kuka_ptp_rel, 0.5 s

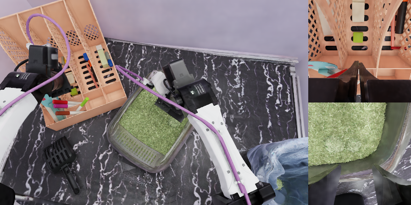R joints 31 142 144 -74 2 -33, 456 -60 123, 29 12 -95, 87 -45 21, 59. L joints 3 113 94 -43 -15 -24, 460 360 121, 44 27 -85, 52 -86 0, 0. Camera 229 2 775, 33 5 -94, 15 -99 0

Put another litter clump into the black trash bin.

R: PTP_REL {A1 0.10, A2 -0.10, A3 -0.10, A4 0.19, A5 -0.15, A6 0.33}
R: GRIP(59.1)
